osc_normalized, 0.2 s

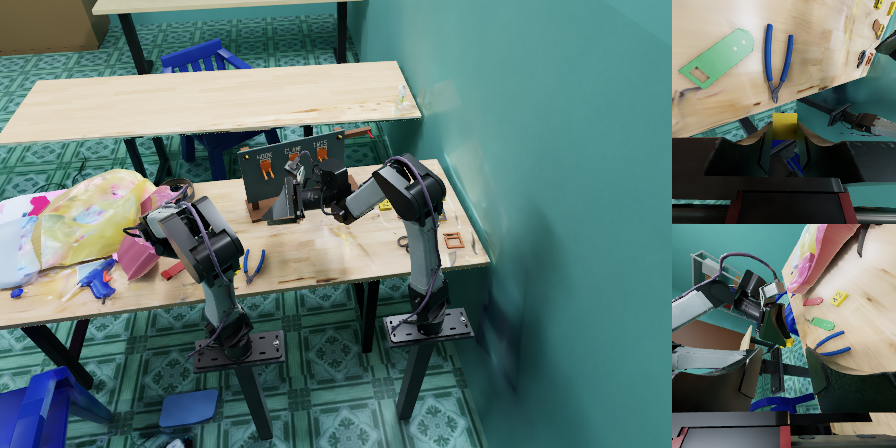R 276 132 171, 4 100 -7, 56 -8 -82, 69. L 190 243 89, 34 -59 -74, 1 -78 63, 36. Camera -539 74 974, 69 -10 -72, -14 -99 0

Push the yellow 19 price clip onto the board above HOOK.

[0.000, 0.000, 0.000, -0.003, -0.001, -0.007, -0.61, 0.096, -0.083, 0.066, -0.244, 0.323, 0.217, 0.45]
